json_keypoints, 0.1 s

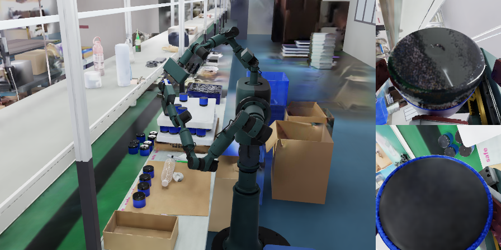R 490 -147 409, 59 5 -80, -73 47 -51, 59. L 496 -126 405, 37 -78 51, -26 43 86, 83. Camera 86 1829 897, 13 -93 -34, -99 -14 0
{"right": {"points": [419.2, -152.9, 505.0, 519.0, -165.1, 428.5, 461.8, -128.4, 388.6]}, "left": {"points": [450.9, -32.3, 344.2, 482.1, -103.2, 449.4, 509.2, -148.1, 360.4]}}

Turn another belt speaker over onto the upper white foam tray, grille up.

{"right": {"points": [411.3, -159.1, 515.7, 505.5, -167.8, 435.3, 459.4, -138.1, 403.2]}, "left": {"points": [458.8, -25.2, 352.5, 490.2, -96.0, 457.8, 517.3, -141.0, 368.4]}}
